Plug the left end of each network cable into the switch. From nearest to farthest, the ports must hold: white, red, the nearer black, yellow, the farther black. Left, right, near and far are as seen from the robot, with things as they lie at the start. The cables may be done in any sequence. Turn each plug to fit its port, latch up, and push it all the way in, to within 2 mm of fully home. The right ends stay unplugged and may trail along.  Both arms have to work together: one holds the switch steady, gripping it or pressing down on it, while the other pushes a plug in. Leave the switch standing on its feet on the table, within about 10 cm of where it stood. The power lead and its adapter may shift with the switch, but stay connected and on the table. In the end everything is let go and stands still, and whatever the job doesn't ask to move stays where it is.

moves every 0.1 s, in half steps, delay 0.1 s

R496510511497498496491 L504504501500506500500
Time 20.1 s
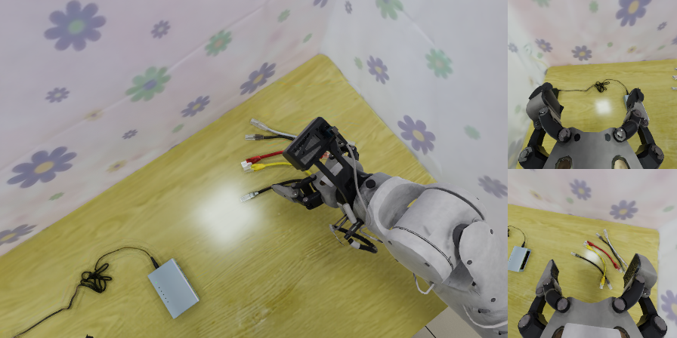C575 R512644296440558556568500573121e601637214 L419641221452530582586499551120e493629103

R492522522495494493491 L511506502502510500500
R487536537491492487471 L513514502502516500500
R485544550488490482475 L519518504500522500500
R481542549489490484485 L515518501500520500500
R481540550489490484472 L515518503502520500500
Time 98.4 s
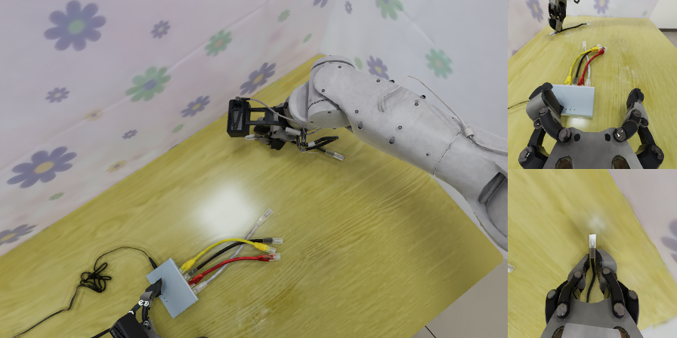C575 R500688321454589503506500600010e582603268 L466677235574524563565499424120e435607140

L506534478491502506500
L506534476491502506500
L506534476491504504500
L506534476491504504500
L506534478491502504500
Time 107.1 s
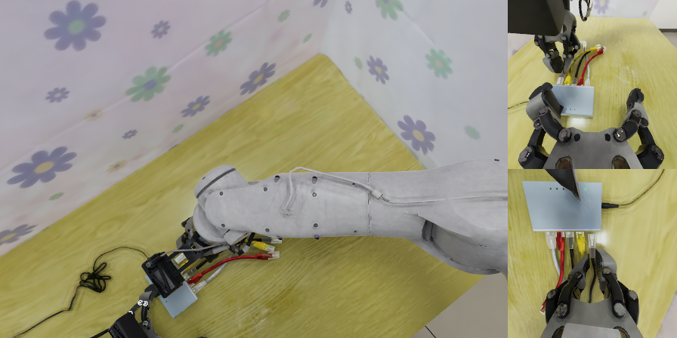C575 R464686260460589476439493579010e561601265 L465677235574524563566499424120e435607140

R507492503498492502491 L510534478491502506500
R506492509498492502491 L508534478491504504500
R507492507498492500491 L508534476491504504500
R505496505 L508534478491504504500
R503502506 L508534478491504504500
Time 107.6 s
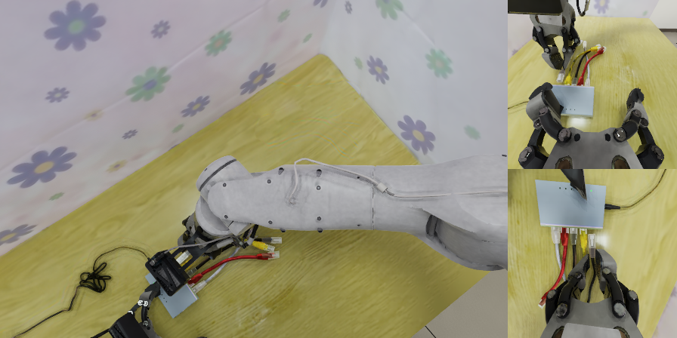C575 R464684260460587472434494575010e562600266 L465677235573524564566499425120e435607140

R504504501 L508534478491504504500
R504504501e499492504 L508534478491504506500
R504504501 L510534478491504506500
R502504502 L508534478491504506500
L508534478491504504500
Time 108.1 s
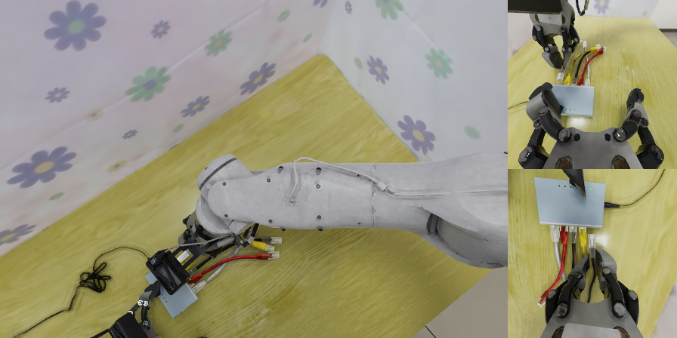C575 R465684261460588472434494575010e561599266 L465677235573524564566499425120e435607140

L508534478491504504500
L508534478491502506500
L510534478491502506500
L508534478491504504500
L508534476491504504500
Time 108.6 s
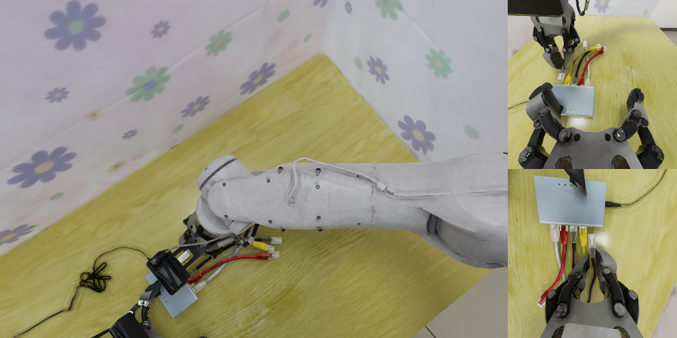C575 R465684261461588472434494575010e561599266 L466677235573524564566499425120e435607140

L508534476491504504500
L508534478491504504500
R500500498503502495491 L508534478491504504500
R500502498506502491491 L508534478491504506500
R497500493508502490491 L510534478491504506500
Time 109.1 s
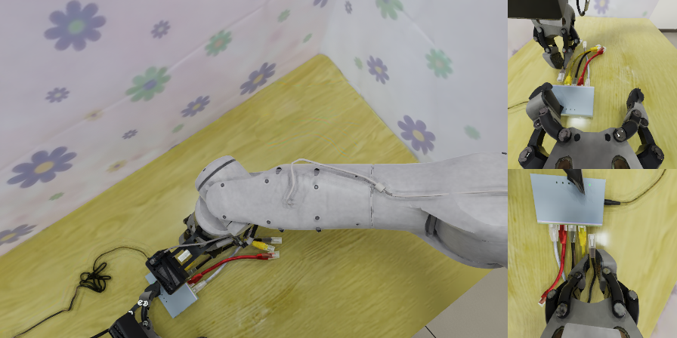C575 R465684261463590474435495576010e560598266 L465677235573524564566499425120e435607140

R497502494508502488491 L508534478491504506500
R497502493506502489491 L508534478491504504500
R497502494508502488491 L508534478491504504500
R500500498505500493491 L508534478491504506500
L508534478491502506500
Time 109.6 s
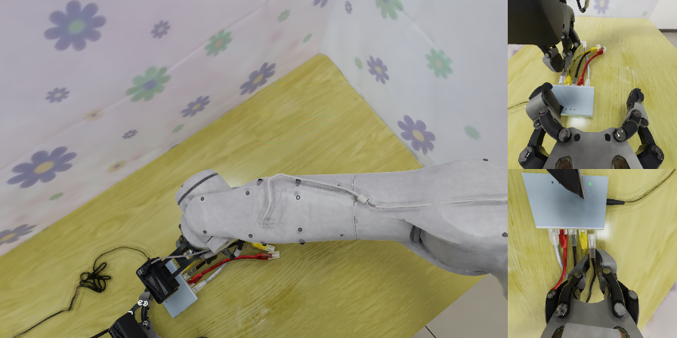C575 R464685259471594481436496577010e555598264 L465677235574524564566499425120e435607140

L510534478491502506500
L508534478491504504500
L508534476491504504500
L508534476491504504500
L508534478491504504500
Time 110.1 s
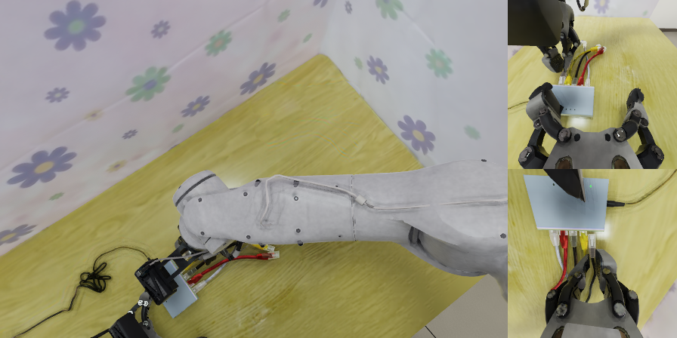C575 R464685259471594481436496577010e555597264 L466677235573524564566499425120e435607140

L508534478491504504500
R498502498498502500491 L508534478491504504500
R495504497496502499491 L508534478491504506500
R493502493 L508534478491504506500
R490500490 L508534478491504506500
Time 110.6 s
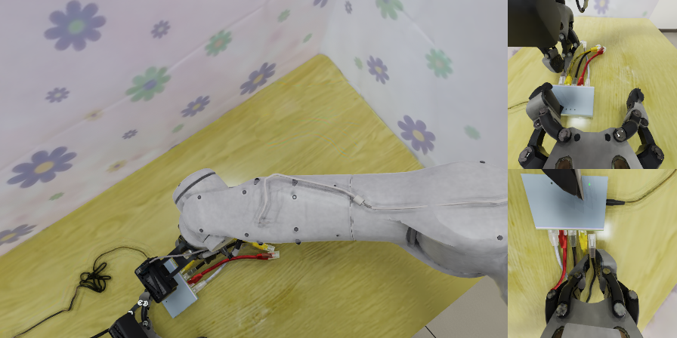C575 R464685259472594480436498577010e554598263 L465677235573524564566499425120e435607140

R490500492 L508534478491504506500
R492500491 L508534478491502506500
R492500491 L508534478491502506500
R492498491 L508534476491504504500
R493498493 L508534476491504504500
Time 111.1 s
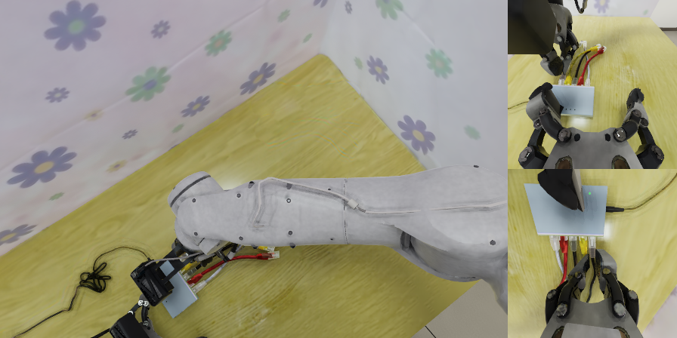C575 R463685258472594479436498577010e553598262 L466677235573524564566500425120e435607140

R492498491500504502491 L508534478491504504500
R492496489 L508534478491504504500
R491496485498504500491 L508534476491504504500
R489494486 L508534478491504504500
R487494484 L508534478491504504500
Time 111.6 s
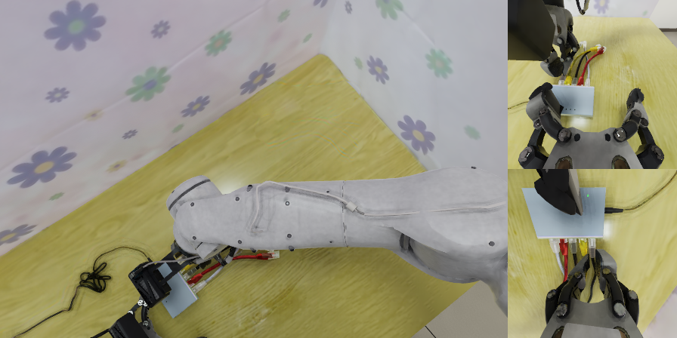C575 R462685257472594481439498579010e552598262 L465677235573524564566499425120e435607140

R487496486 L508534478491502504500
R485496487 L508534478491502506500
R485498485 L510534478491504506500
R487498486 L508534476491504504500
R490496490 L508534476491504504500
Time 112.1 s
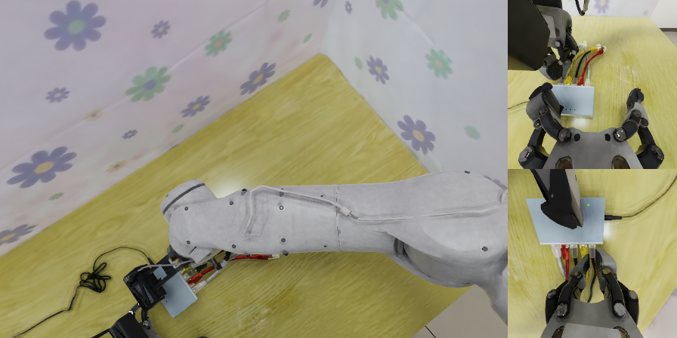C575 R461686256472594481439498579010e551598261 L466677235573524564566499425120e435607140

R492496489 L508534476491504504500
R492496489 L508534478491504504500
R492496489 L508534478489504504500
R492496489 L508534476489504504500
R492496489 L508534476491502504500
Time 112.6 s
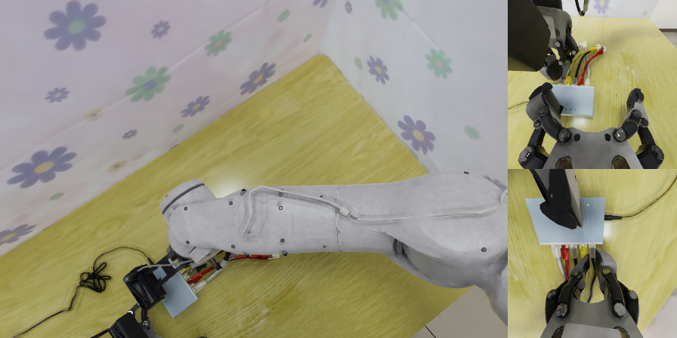C575 R461686256473594481439498579010e550598261 L465677235574524563566499424120e435607140

R492496489 L508534478491502506500
R492496489 L508534478491504504500
R492496489 L508534476491504504500
R492496489 L508534476491504504500
R492496489 L508534476491504506500
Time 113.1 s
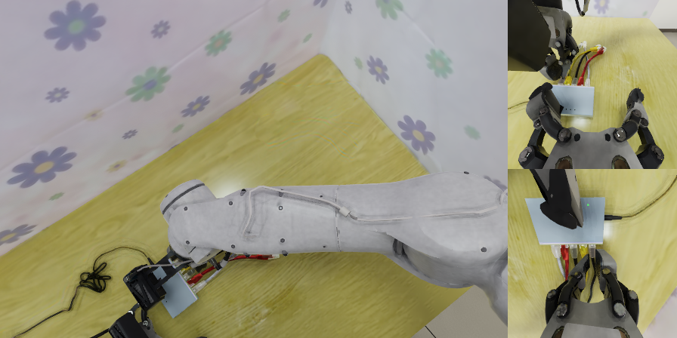C575 R461686256473594481439498579010e550598261 L465677235573524564566499425120e435607140

R492496489 L508534476491504506500
R495498495498500502514 L508534476491504504500
R498500500500500500510 L508534476491504504500
R498498502500500500507 L508534478491504504500
R500498500 L508534478491502504500
R500488500 L508528480491502506500
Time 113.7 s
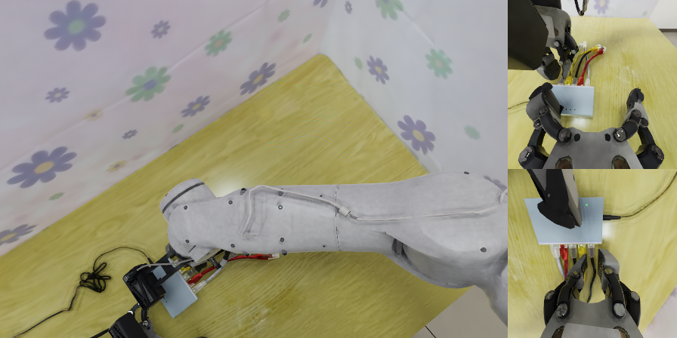C575 R460685257472594481439498579018e551598261 L465677235573524564566499425120e435607140

R500480502 L509522484493504505500
R501474504 L508506490496504503500
R501472506 L507492497498504500500
R504458511 L500472492500502498500
R507444513 L490452490504500497500
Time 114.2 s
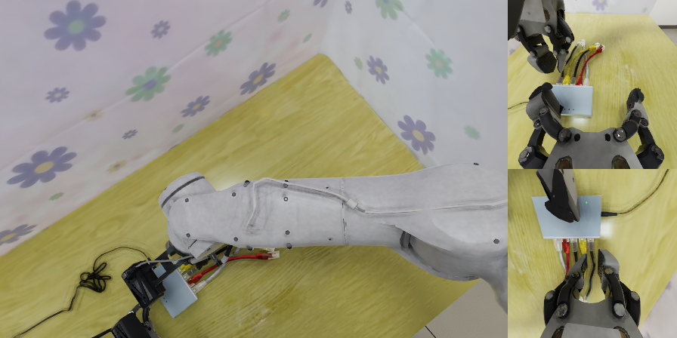C575 R462679258473594481439499579018e553595263 L466675234574526562565499424121e433604137

R504432511500500502514 L475436476e466456464
R503428507500500502514 L469430465e465446454
R501442506500500502513 L475448468
R501458504500500502506 L488462478
R500478500 L498478490
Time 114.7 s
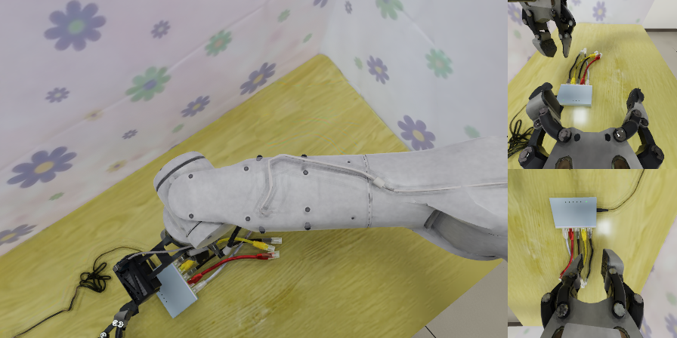C575 R464665261473594481439498579035e556590268 L460662227574525563565500424121e428596129

R498490498 L500490498
L502496502
hold
hold
hold
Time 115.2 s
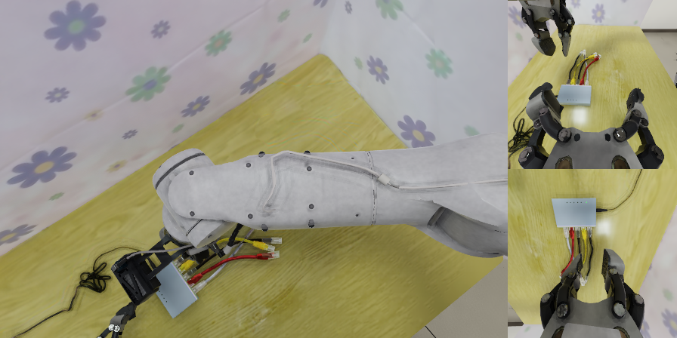C575 R464664261473594481439498579036e557589268 L459661227574525563565500424121e427595128

hold
hold
hold
hold
hold
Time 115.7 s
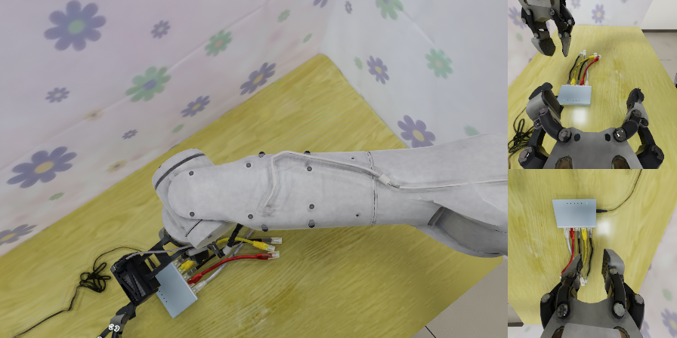C575 R463664261472594481439498579036e557589268 L459661227574524563565500424121e427595128

hold
hold
hold
hold
hold
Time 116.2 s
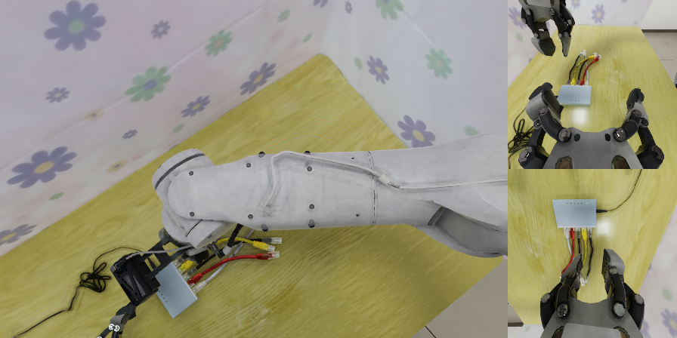C575 R463664261472594481439498579036e557589268 L459661227574524563565500424121e427595128

done
